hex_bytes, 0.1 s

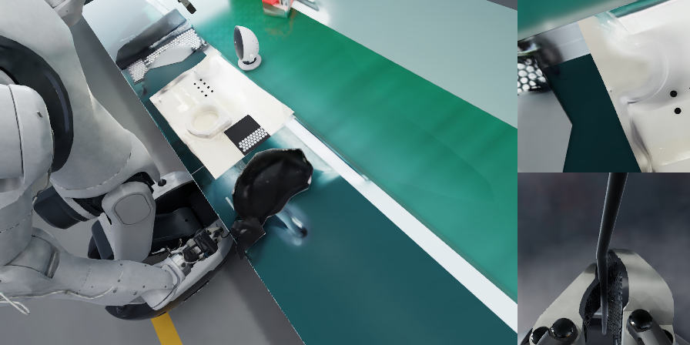R -257 746 155, 59 39 71, 52 50 -70, 3. L -304 413 865, 40 91 13, 34 -2 -94, 121. Camera 625, -15 89 43, 99 16 0

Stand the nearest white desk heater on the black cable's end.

80A7587D08027C08D4FFF83E8307EE7EE711819000
